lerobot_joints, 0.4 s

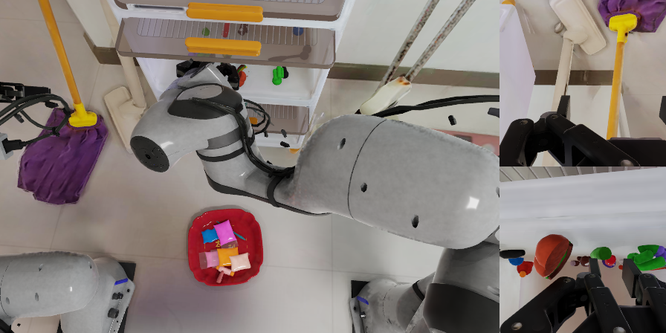R joints 55 9 4 -113 -74 120 111, 493 79 349, 86 -17 -47, 19 98 -1, 30. L joints 7 -64 4 -160 -1 127 9, 349 440 404, 50 2 -86, 0 100 2, 89. Camera 30 -22 969, 33 2 -94, 7 -100 0
{"right_j1.pos": 55.1, "right_j2.pos": 8.8, "right_j3.pos": 4.0, "right_j4.pos": -112.8, "right_j5.pos": -74.2, "right_j6.pos": 119.8, "right_j7.pos": 110.9, "right_grip.pos": 34, "left_j1.pos": 7.3, "left_j2.pos": -63.5, "left_j3.pos": 4.1, "left_j4.pos": -160.1, "left_j5.pos": -0.7, "left_j6.pos": 126.6, "left_j7.pos": 9.0, "left_grip.pos": 100}

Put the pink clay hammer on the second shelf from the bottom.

{"right_j1.pos": 56.7, "right_j2.pos": 7.4, "right_j3.pos": 4.3, "right_j4.pos": -113.3, "right_j5.pos": -74.5, "right_j6.pos": 117.1, "right_j7.pos": 111.3, "right_grip.pos": 34, "left_j1.pos": 7.3, "left_j2.pos": -63.5, "left_j3.pos": 4.1, "left_j4.pos": -160.1, "left_j5.pos": -0.7, "left_j6.pos": 126.6, "left_j7.pos": 9.0, "left_grip.pos": 100}
